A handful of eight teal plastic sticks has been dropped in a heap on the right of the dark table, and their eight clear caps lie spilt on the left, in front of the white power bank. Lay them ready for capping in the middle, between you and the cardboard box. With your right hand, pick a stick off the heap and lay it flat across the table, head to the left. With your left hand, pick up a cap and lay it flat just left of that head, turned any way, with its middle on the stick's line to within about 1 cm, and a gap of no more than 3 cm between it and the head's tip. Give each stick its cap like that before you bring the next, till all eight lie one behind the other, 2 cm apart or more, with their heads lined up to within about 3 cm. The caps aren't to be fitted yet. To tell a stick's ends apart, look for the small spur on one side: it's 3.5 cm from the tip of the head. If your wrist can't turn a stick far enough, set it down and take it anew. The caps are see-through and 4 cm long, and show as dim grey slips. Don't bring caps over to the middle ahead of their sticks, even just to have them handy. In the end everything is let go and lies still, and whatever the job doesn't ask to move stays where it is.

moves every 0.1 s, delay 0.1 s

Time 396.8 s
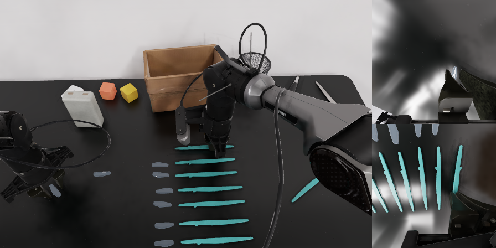C553 R515652343497600500496500600007 L425654318501600501569498572021

R502505500500499500509 L500504500500500500492
R502505501 L500503500
R502504501 L500503500
R502504501 L500503500
R503495500500498500500 L500497500500500500492
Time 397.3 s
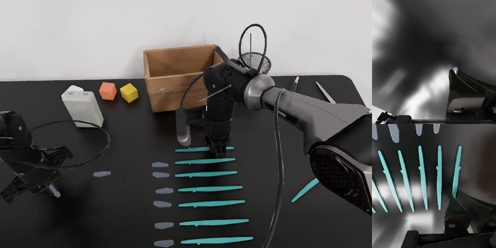C553 R515652342497600500496500600017 L425654317501600501569499573009

R504485499500497499500 L500491500500500500492
R514479492501494499500 L500486500500499500494
R524475487501491499500 L500481500500498500494
R533480481501489498539 L502479502500492500494
R537488481501488498539 L504481503501487500494
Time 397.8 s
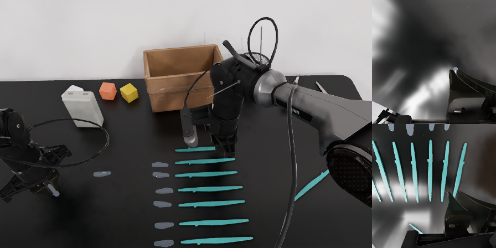C553 R520646338498600499486500599030 L425651317501600501567499574008

R538494480502488498525 L507484504501483500494
R538497480502488498506 L510486505501483500494
R538498480502488498500 L512487506501482500494
R538498480502488498500 L512488507501483500494
R538499480502488498500 L512489507501482500494
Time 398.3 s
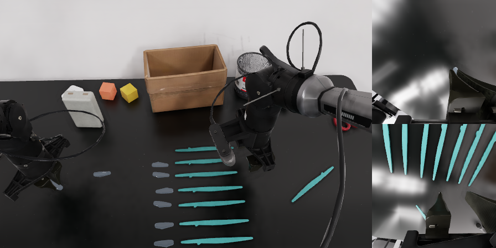C553 R534644329500600500472500596055 L427648319501600501548499588008

R538499480502488498500 L512490507501483500494
R538499480502488498500 L512491506500483500494
R537499480502488498500 L512492505500483500494
R525500487501491498500 L508494503500488500494
R522500489501492498500 L507495503499490500494
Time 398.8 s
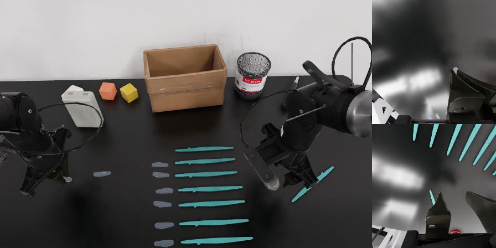C553 R549643320501600502457499590055 L431646322501600503525497597008

R521500490501493498500 L507496503499491500494
R522499489501493499500 L508496503499491500494
R518500491500495499500 L506497502499493500494
R515500493500495499500 L504497501499496500494
R512500494500496499500 L503497500
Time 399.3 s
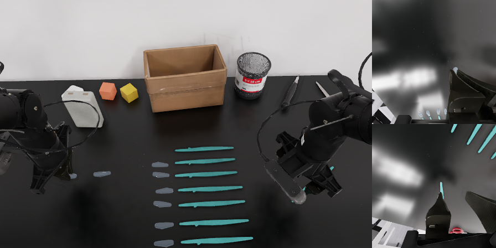C553 R556643316502600502448499585055 L433645323501600503512497599008

R511500494500496499500 L503497500
R511500495500496499500 L502497500
R511500495500497499500 L502497500
R510500495501497499500 L502498500
R510500495501497499500
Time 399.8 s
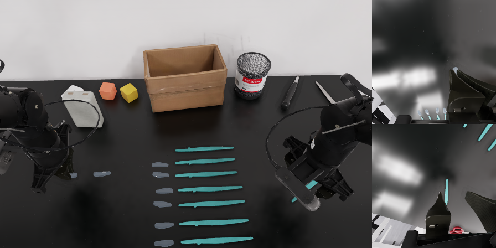C553 R560643314503600503444499583055 L433644323501600502511498599008

R507500497
R505500499
R503500500
R503500500
R503500499
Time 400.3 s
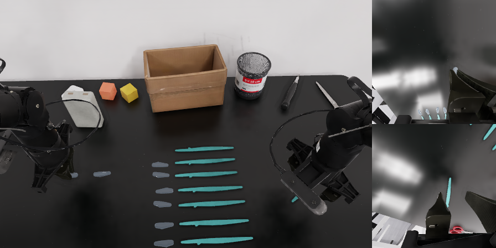C553 R561643313503600504442499582055 L434644323501600502512498599008

R503500499
R502501500
R501501500
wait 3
R500500500499500500467 L512500505
R500500500499500500467 L524501511
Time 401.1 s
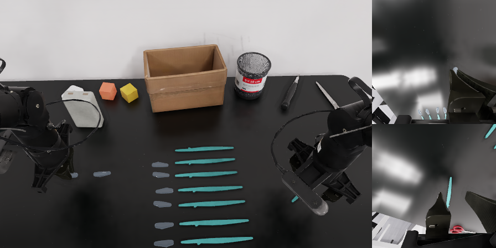C553 R562643313503600504442499582043 L434644323501600502512498599008

R500500500499500500480 L534501515
L537501516
R501502504 L538501516
R503504506 L538501516
R504507508 L538502516
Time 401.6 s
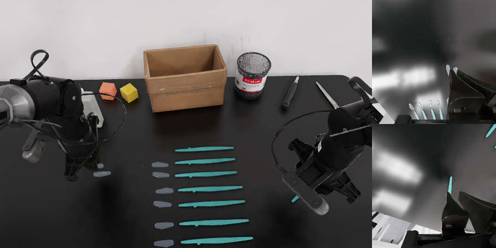C553 R563643313503600503442500581023 L450645330500600502512498599008

R504508509 L538502516
R502509508 L538501516500500499494
R501510507 L537501515
R499514505 L537501515
R499518503 L538502515
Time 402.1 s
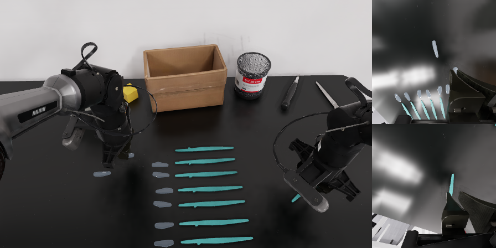C553 R564647315504600503442500581023 L466646337501600503513497599008

R499519501 L539503515
R499518499 L539504515
R500514498 L533509513
R500510498 L526514510
R500507498 L515515506
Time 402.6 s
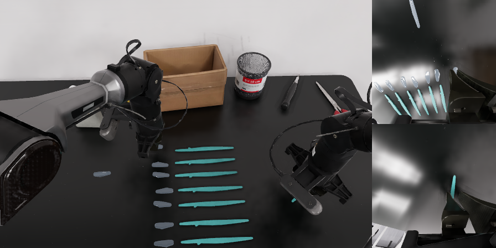C553 R564653316503600503442499581023 L480649343501600502513498599008

R500505498 L508513503
R500504497 L503508501
R500503497 L502504502
R500504497 L500501502
R500503497 L499500501
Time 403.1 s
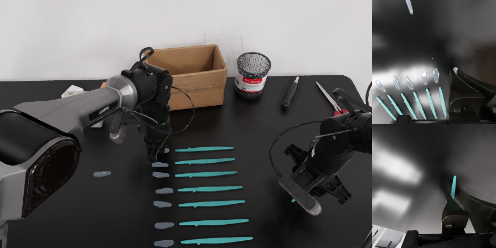C553 R564653316503600504442499581023 L482653343500600500512500599008

R500503497500501499485 L499500501501500499514
R500504497500501499485 L499500501501500499512
R500503496499500499492 L499499501501500499509
R501503495
R501503495
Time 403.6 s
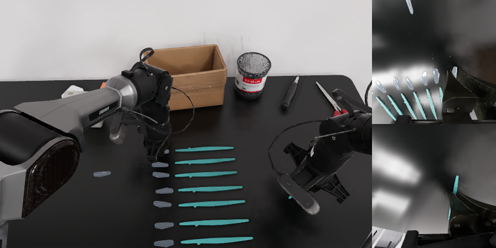C553 R563653317503600506442497581006 L482654343500600500512500599019

R501503495 L499499502
R501503495 L499498502
R501497495498500499493 L498489501501503499500
R502491495498500499493 L497481499501506499500
R502485495498502499495 L488477494500514500500
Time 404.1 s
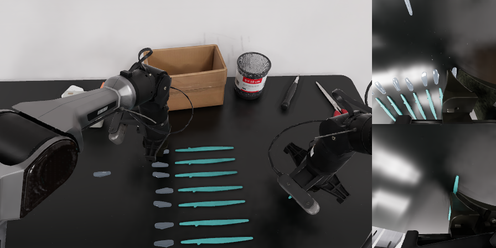C553 R563653317503600506442497581006 L481653344500600502514498599019

R501480496498504500495 L480478489500520501500
R496479501500512501495 L471485483499524502540
R493479507501519501495 L467490481499526502540
R489481510502525501495 L467494482499526501528
R487483511502526501495 L468496484500527501508
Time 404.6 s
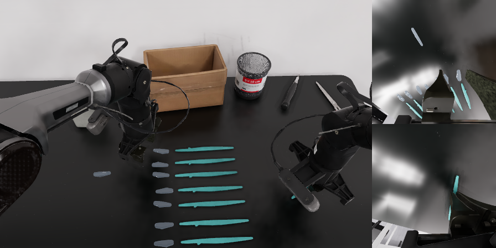C553 R564649315505600501453501588006 L473645338500600501541499591056

R486486511502527501495 L468497486501527500500
R487488511501526501495 L469497486501526500500
R490491508501518501495 L480498491501518500500
R491492508501516501495 L482498492501516500500
R491493508501514501495 L484499492501515500500
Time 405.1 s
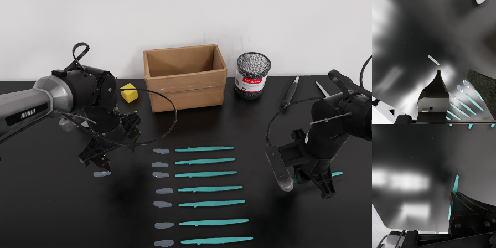C553 R560646318505600501486500599006 L460644331501600500569499573060

R490493508501515501495 L483499492501516500500
R491493507501512501495 L487499495500512500500
R492493506501510501495 L489499496500510500500
R492493506501509501495 L491499496501509500500
R492493506501508501495 L492499496501509500500
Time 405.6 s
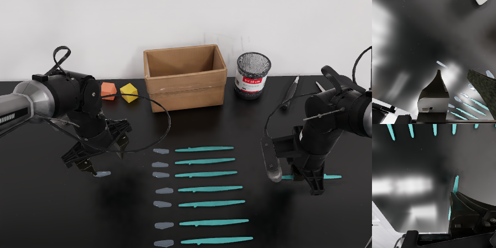C553 R558646319505600500502500600006 L454644328501600500580500560060

R492493506501508501495 L492499497501508500500
R493493506501508501495 L492499498500508500500
R493494506501508501495 L492499497500508500500
R493494505501507501495 L493499497500507500500
R494494505501505501495 L496499498501528500500
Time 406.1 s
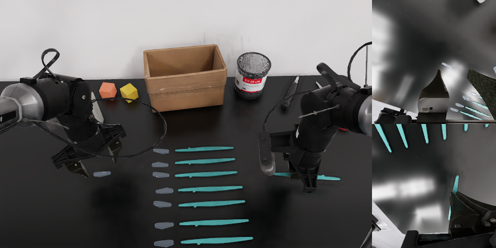C553 R557646320506600500512500599006 L451644326501600500586500551060

R495494504 L499499500501549501500
R495493504 L501499501501543501500
R495493504 L501499502501525500500
R495493504 L501499501501508500500
R496495503
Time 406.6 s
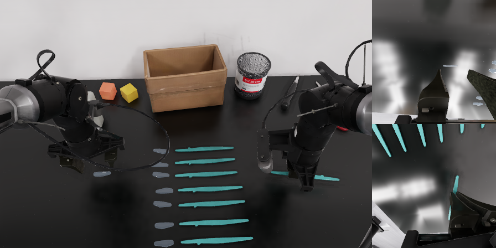C553 R556645320506600500514500599006 L450644325501600500599499512060

R498497502
R499498501
R499498500
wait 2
R500499500502523501495 L501500501500500500491
R500499500503546501495 L501500501500500500491
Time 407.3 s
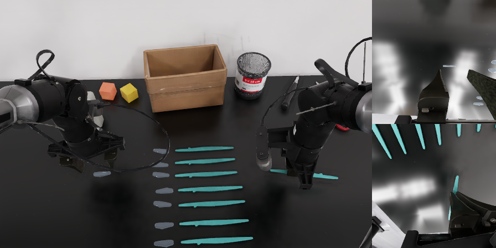C553 R555644321505600500519499598006 L450644325501600500599499511056

R500499500504565501495 L501500500500500500494
R500500500505571501495
R500500500505573501495
R500500500505573501495
R501500500505573501495
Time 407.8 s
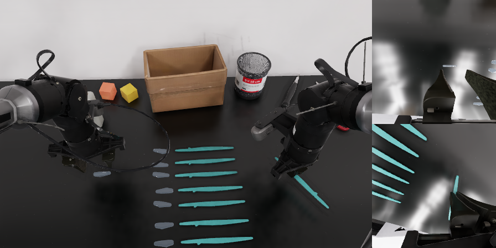C553 R555644320505600501586495550006 L451644325501600500599499511051

R501500500505572501495
R501500500505572501495
R500500500505572500495
R490500508504556501495
R480501517503539502495
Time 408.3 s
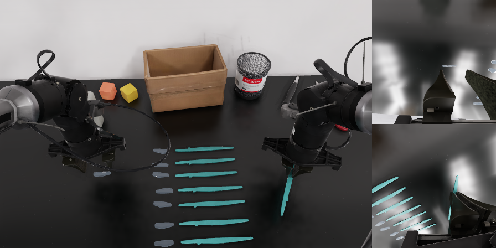C553 R553644321507600501588495453006 L451644325501600500599499511051

R473502523502526503495
R470504523501522503495
R469504523500521503495 L500502501
R469504522500521504495 L501505502
R470504522500520504495 L501507502
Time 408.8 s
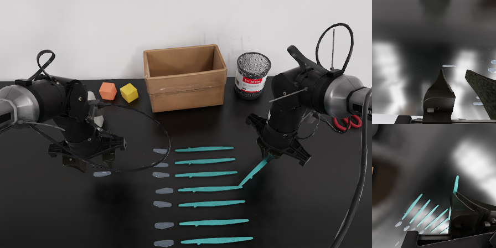C553 R540644332502600503562501421006 L451644325501600501599499511051

R470505522500520504495 L501509502
R469505523499520504495 L501511500
R469505523499521504495 L500512499
R469505522499521504495 L500516498
R470505522499521504495 L500521498
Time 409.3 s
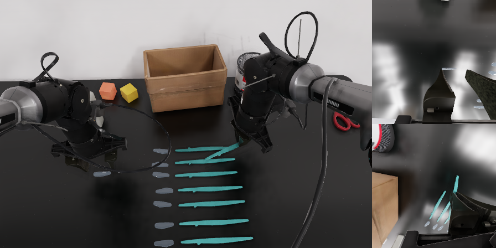C553 R528644342497600505539505408006 L451646327501600502599498511051

R470507522499520504495 L499522498
R470508522499520504495 L499521497
R475514519498519504495 L499517497
R479518515498518504495 L499513497
R488519509498511502495 L499510497
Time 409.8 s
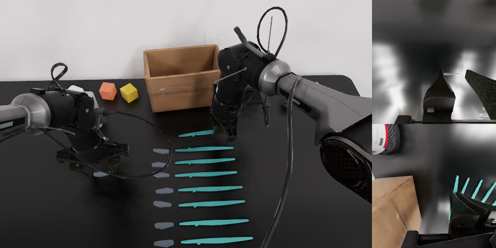C553 R515647352493600506513507401006 L451652327501600502599498510051

R494518504498506501495 L499508497
R499513501 L499507497
R500509501 L499506496
R501506501 L499506496
R502505500 L499506496
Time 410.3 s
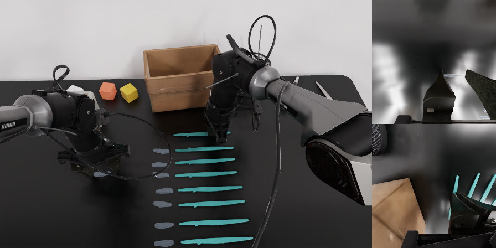C553 R513651353492600505505505400006 L452653327501600502599498510051

R502505500501500500514 L499504497498499500483
R503505499500500499512 L499502498499499500483
R502502501501500500509 L499501499499499500491
hold
hold
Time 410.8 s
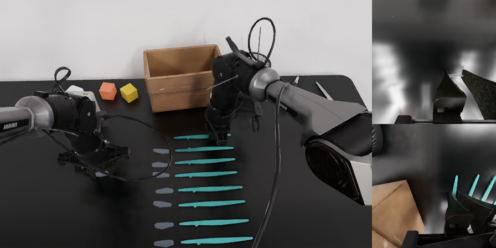C553 R513653353492600504505504400016 L451654326501600501599499511035

hold
R502491501 L499495499499500500493
R503482500 L499489499500500500493
R511474494500500499500 L500485500500500500494
R519469490 L500481501501500500494
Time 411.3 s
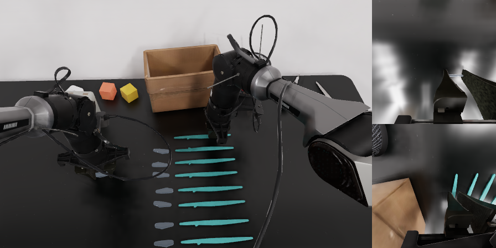C553 R513648353491599506505506400016 L451653325501600499599499511034

R530474484498500498540 L500480503502505500494
R537481480498500497540 L501482504502511500504
R541489478498499497540 L501484504502518500500
R541493479499499497540 L501485504502523500500
R540495481500499498537 L501485504502525500500
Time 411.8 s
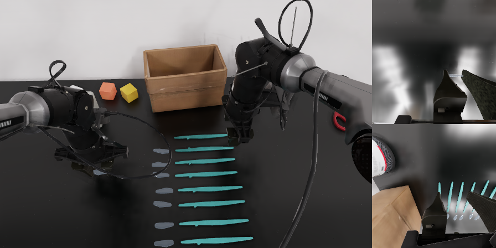C553 R526640344493600503504503400078 L451650325501600499600499497034

R539497482500499498521 L502485504502524500500
R528498489500499498507 L502487503502517499500
R525498491 L502487503502516499500
R523498491 L502488504502515500500
R524499490 L502487504502515500500
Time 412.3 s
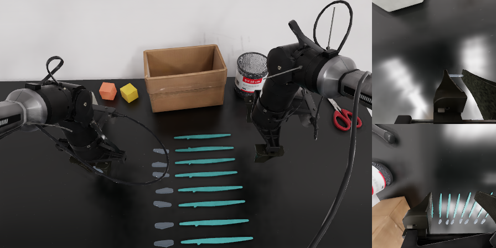C553 R536638338495600502504503400099 L451648325500600498597499475034

R520499493 L502488504502512499500
R516500494500499498500 L502489504502511499500
R514500495 L503489504502510499500
R513500496 L503489504502509499500
R513500497 L503489503502508499500
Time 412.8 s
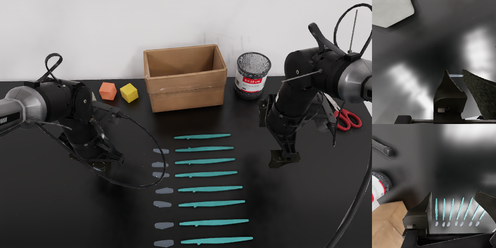C553 R543637334495600502504502400099 L451647325500600498592499460034

R513500497 L503490503502507499500
R512500497 L503490503502507499500
R512500497 L503490504502507499500
R509500498 L503490503502506499500
R507501500 L503490503502504499500
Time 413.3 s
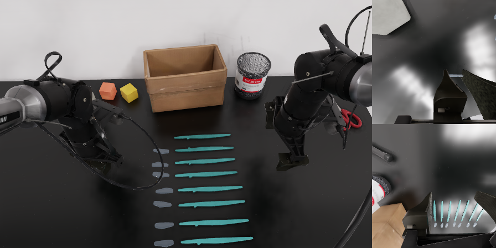C553 R546637332495600502504502400099 L451646325500600498588499453034

R505501501 L503491503502502499500
R504501501 L503491503
R504501501 L503491503
R504501501 L503493502
R504501501 L502496501
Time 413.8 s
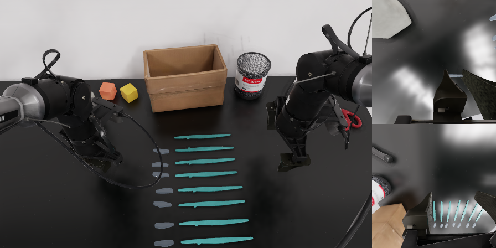C553 R546637332496600502504503400099 L451644326501600500588499452034

R503501501 L502498500
hold
hold
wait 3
L500500500500524501500
L500500500500547501500
